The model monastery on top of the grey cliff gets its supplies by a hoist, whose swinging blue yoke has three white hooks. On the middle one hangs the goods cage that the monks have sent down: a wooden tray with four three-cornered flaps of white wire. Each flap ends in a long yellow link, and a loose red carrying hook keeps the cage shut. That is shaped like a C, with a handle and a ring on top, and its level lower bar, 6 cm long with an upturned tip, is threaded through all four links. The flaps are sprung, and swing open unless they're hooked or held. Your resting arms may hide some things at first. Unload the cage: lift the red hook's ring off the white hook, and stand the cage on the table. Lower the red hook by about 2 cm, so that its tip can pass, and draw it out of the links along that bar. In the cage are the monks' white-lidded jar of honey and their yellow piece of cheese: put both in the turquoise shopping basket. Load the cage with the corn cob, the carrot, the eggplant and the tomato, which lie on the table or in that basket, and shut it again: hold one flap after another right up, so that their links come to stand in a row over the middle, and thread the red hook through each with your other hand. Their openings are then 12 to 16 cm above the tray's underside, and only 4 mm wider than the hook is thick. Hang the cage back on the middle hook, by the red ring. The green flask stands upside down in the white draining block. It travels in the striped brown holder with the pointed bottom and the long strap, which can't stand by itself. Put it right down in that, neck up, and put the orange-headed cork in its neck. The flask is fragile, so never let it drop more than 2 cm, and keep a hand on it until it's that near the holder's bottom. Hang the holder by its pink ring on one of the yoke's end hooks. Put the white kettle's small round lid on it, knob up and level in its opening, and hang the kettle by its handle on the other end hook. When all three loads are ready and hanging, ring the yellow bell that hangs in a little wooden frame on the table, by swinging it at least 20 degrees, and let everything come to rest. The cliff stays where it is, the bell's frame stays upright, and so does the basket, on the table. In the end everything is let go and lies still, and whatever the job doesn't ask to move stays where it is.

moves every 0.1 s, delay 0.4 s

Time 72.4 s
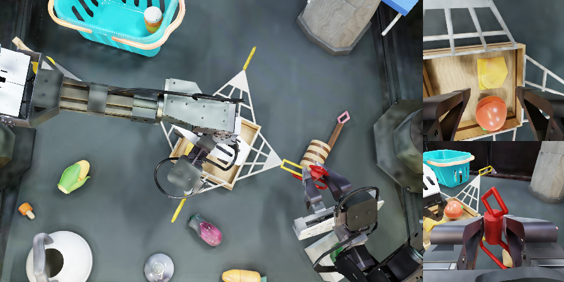C574 R546682290467522592406498467018 L496706310481597512584522451059

L501502501
hold
L500501502
L500501502
L501502501
L501502501
hold
L501502501
L501502502
hold
L501502501
L501502502
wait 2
L499510501500499501500
L497520502500499502500
L495516505500499501500
L494508508501498500500
L495505509
L496504508
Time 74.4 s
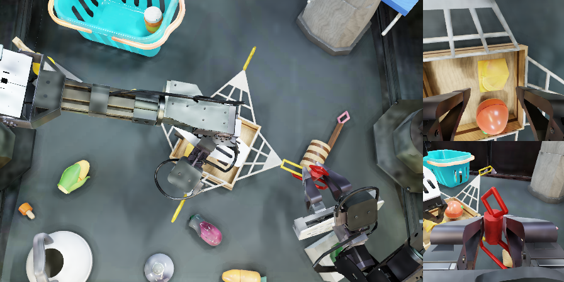C574 R546682290467522592406498467018 L496708310481597511584522451059

L497507508501499500500
L497510507
L496510507501499501500
L496508505
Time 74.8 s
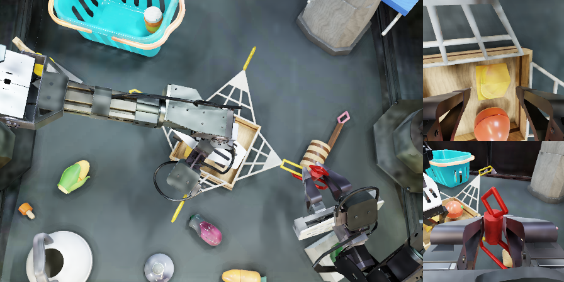C574 R546682290467522592406498467018 L494712310480597512584523451059

L496506505
L499503502497498497500
L502500498494498493500
L503501498493498490500
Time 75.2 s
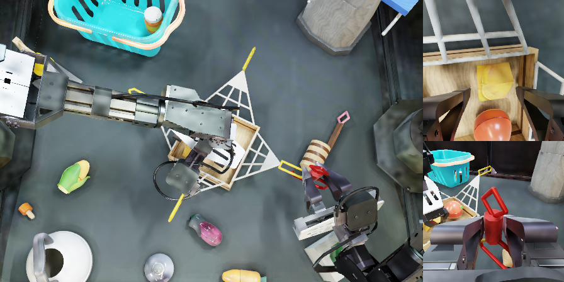C574 R546682290467522592406498467018 L494713311481597512584522451059

L503502499493499490500
L504502500493500489500
L505501500493500489500
L503500501496500493500
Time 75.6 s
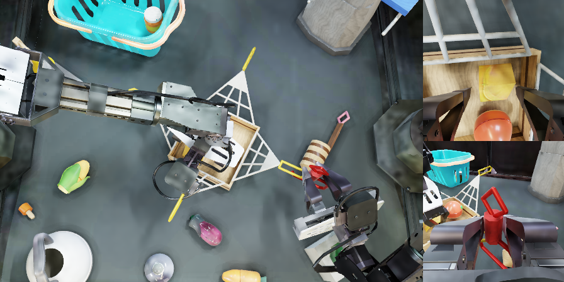C574 R546682290467522592406498467018 L495714310487599507586515451059

L501498502498499497500
L500498503500500499460
L499499503500499499460
L498500503500499499460
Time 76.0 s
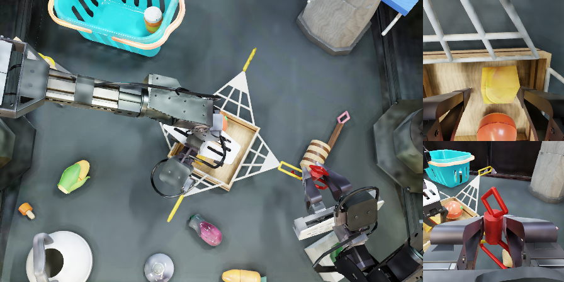C574 R546682290467522592406498467018 L497715309499600499587501451059

L499498503500500499460
L499499503500499500461
L499499503500499500461
L500500502500500500490
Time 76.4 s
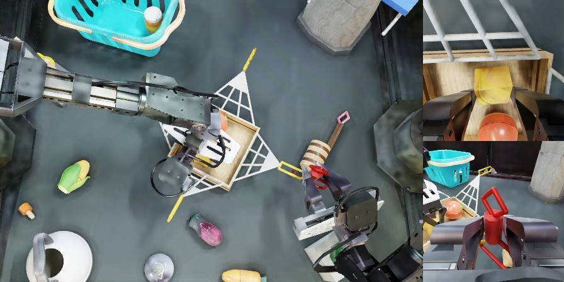C574 R546682290467522592406498467018 L497715309500600499587500451040

L500501502501501500490
L500500502
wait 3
L501476501
L503451501500500499490
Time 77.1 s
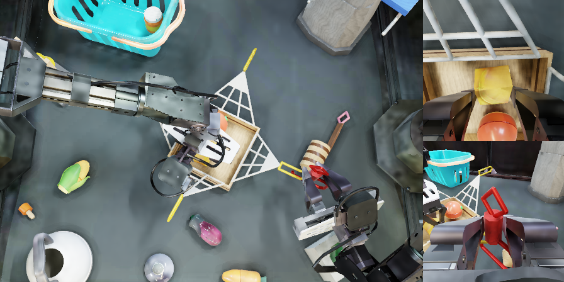C574 R546682290467522592406498467018 L497715309500600500587500450040

L501433506500497497490
L498430513499494497490
L491451518499487499490
L487470522500480500490
L486480525500477500490
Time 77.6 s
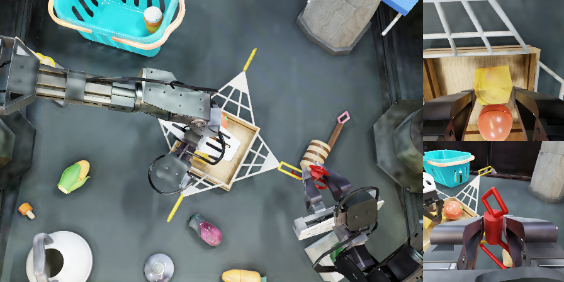C574 R546682290467522592406498467018 L496704309499600500587501450040

L484482527500477500490
L483482529500477500490
L483481530500476500490
L483481529500477500490
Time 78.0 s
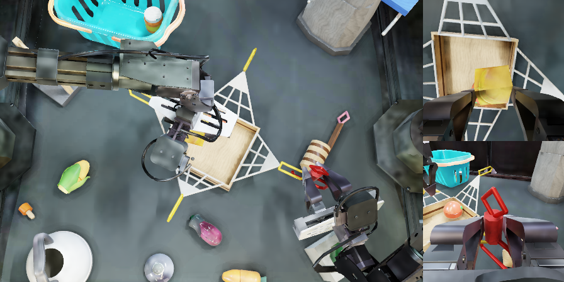C574 R546682290467522592406498467018 L492690315499600500594501467040

L482482529500477500490
L483482529500477500490
L482483529500476500490
L483483528500477500490
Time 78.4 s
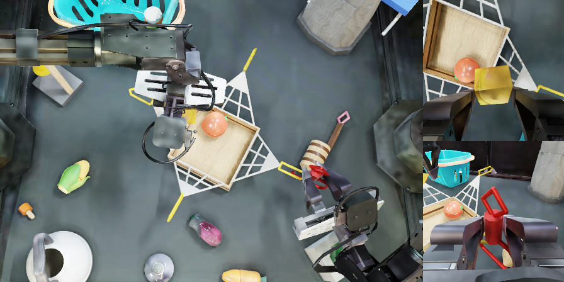C574 R546682290467522592406498467018 L487684324499600500600501494040

L484482528501477499490
L484483529501477500490
L484484529501477499490
L483488529500477500490
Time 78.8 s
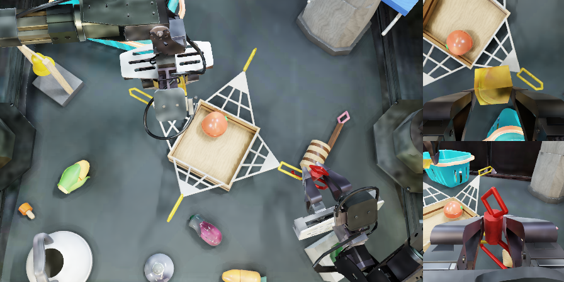C574 R546682290467522592406498467018 L481678334499600500598501522040

L484489529500476499490
L483494528500476500490
L483495528500476500490
L483498528500477500490
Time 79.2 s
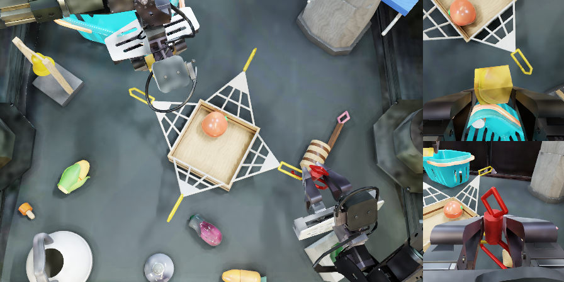C574 R546682290467522592406498467018 L475673343499600501588500547040

L482501529500477500490
L483502530501477499490
L484504529501477499490
L484506528501477499490
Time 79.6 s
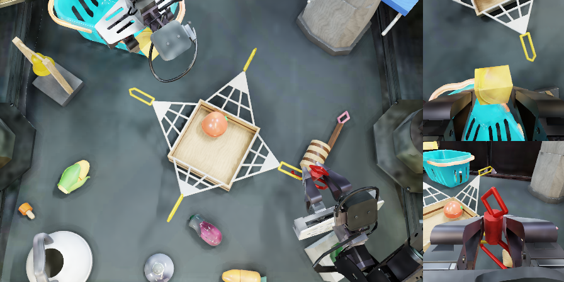C574 R546682290467522592406498467018 L469672352499600500571501570040

L484508528500477500490
L483510528500476501490
L483512529500476501490
L483515528499477501490
